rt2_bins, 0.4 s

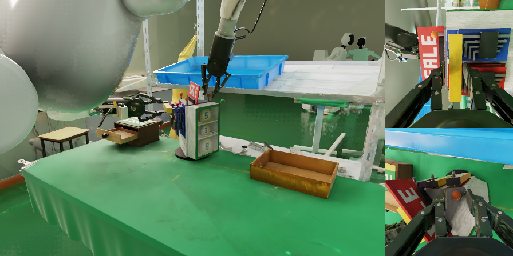R 506 -54 256, 17 33 -93, 9 -95 -31, 33. L 384 76 210, 53 -85 0, 1 0 -100, 32. Camera -435 -534 422, 82 49 -28, 51 -86 0

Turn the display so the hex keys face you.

0 128 128 127 129 129 128 214 128 128 128 128 128 128 166
